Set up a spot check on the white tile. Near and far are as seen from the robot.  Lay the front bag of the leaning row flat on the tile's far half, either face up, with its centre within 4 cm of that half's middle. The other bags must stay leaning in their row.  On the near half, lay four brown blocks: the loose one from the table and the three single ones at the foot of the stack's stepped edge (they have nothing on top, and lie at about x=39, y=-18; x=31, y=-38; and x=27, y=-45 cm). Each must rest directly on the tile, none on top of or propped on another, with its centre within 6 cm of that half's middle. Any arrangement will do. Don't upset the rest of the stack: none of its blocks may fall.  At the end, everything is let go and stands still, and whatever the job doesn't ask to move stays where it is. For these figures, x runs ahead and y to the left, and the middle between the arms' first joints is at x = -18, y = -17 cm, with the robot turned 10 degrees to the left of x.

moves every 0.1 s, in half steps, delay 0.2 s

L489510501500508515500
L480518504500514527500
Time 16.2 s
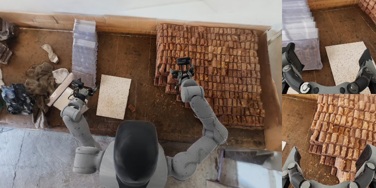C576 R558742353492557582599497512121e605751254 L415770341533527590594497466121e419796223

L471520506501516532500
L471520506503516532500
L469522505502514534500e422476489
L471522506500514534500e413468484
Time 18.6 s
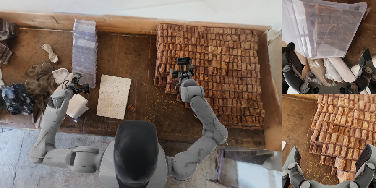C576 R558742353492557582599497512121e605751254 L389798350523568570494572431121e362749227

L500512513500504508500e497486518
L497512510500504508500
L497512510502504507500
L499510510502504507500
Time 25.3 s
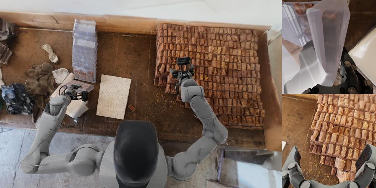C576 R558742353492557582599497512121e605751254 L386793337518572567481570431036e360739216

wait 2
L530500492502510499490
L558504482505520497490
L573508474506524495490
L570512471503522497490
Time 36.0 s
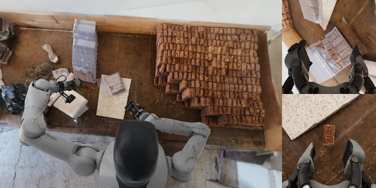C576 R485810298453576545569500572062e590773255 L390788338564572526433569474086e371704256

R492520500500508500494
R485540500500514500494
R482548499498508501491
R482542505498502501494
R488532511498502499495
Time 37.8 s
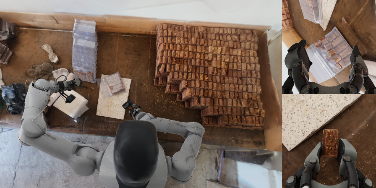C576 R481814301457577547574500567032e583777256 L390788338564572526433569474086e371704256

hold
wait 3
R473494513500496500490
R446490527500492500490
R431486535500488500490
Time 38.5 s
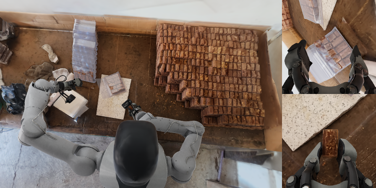C576 R479811302456576548574500568032e582776258 L390788338564572526433569474086e371704256

R456490522500492500490
R456490522499494502490
R444492525500492500490
R431486533502490501490
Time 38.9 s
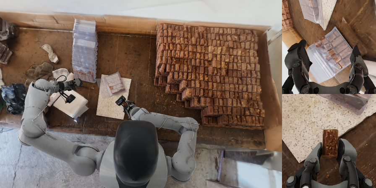C576 R469809307454577544569500572032e573775263 L390788338564572526433569474086e371704256

R454488519502492501490
R451494510500494500490
R438500504500492500490
R422498503499492502490
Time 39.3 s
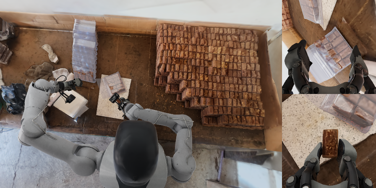C576 R459807311451577542565500576032e563774267 L390788338564572526433569474086e371704256

R450500499
R454506486500496500490
R446514473
R431516464500494500490
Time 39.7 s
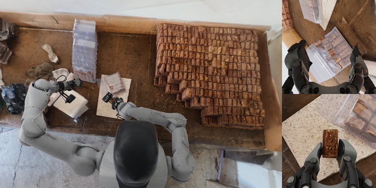C576 R447807312449576540562501578032e553773269 L390788338564572526433569474086e371704256

R454510473
R460514475
R450522472
R446524465500496500490
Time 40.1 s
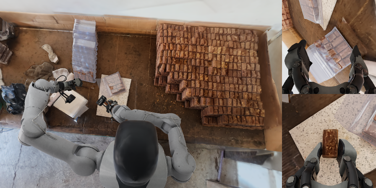C576 R437809307448576539560501580032e545774269 L390788338564572526433569474086e371704256

R462530482
R474538503
R488532507
R496518499
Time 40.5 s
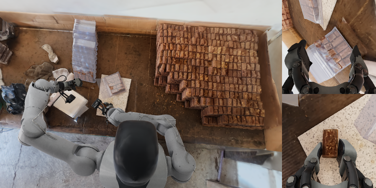C576 R429814303447576538559500581032e539775267 L390788338564572526433569474086e371704256

R499506498500500500514
R501504498501500498513
R500504500501500498511
hold
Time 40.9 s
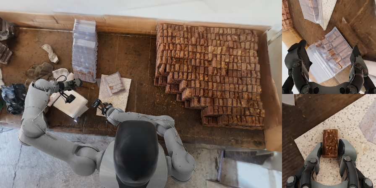C576 R428817304448576538559501580037e537776266 L390788338564572526433569474086e371704256

hold
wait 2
R506478495
R511456493
R511440493
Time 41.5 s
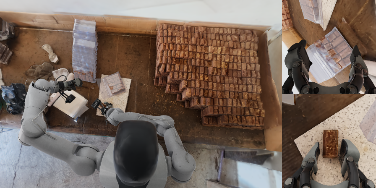C576 R428817303448577538559500580043e537775266 L390788338564572526433569474086e371704256

R514440496
R509462499
R504486501
R504502501
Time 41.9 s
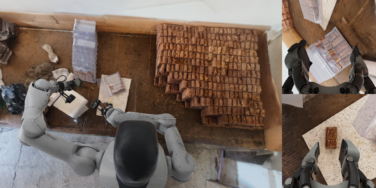C576 R430807301448577538559500581043e538773269 L390788338564572526433569474086e371704256

hold
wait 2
R532500506500504500500
R560500510502510501500
R577504515502514499500
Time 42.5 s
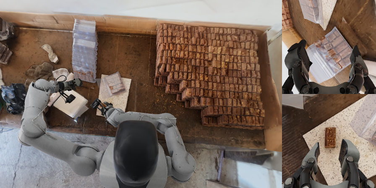C576 R431806302448576539559500580043e540772269 L390788338564572526433569474086e371704256

R551504509502508499500
R551502509502508499500
R564500511502510501500
R578504513502512499500
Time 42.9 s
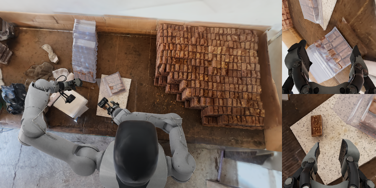C576 R442806304451576543565498576043e549774269 L390788338564572526433569474086e371704256

R553504512502510499500
R551502509502508499500
R562500510502510501500
R578502513502514499500
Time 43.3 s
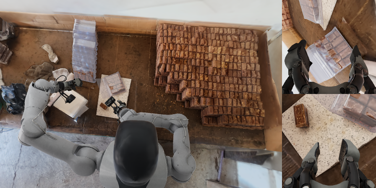C576 R454807306455575548570497571043e559774268 L390788338564572526433569474086e371704256

R553502510502510499500
R551502509502508499505
R562500509502512499505
R578502513502514499500e553510470
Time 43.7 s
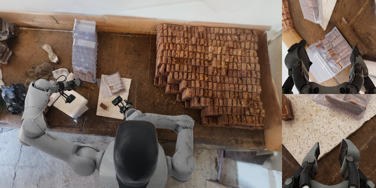C576 R466807307459575552575496566044e568774266 L390788338564572526433569474086e371704256

R552502508502508501500e535512473
R553504506502512501500
R563502505504516499500
R577504507503518497500
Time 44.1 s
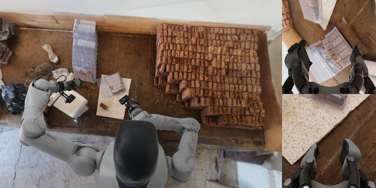C576 R478807309463574556580494560047e576775262 L390788338564572526433569474086e371704256

R551504503501510498500
R551502503502512499500e527514466
R564502503504518499500e532518457
R576508498502522499500
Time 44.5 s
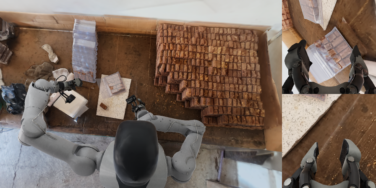C576 R489807310470573561585492552047e584775258 L390788338564572526433569474086e371704256

R552506499502514499500
R552504499504514499500
R565502499504520499500e525514453
R578506497505524497500e525518445
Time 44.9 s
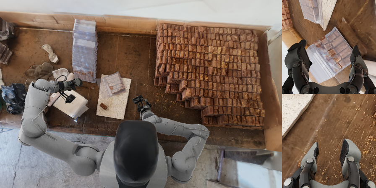C576 R501808310478572566591491541047e590776251 L390788338564572526433569474086e371704256

R546508493502516501500
R547508491500516500500
R564502497504522499500
R572504497505524497500e510524438
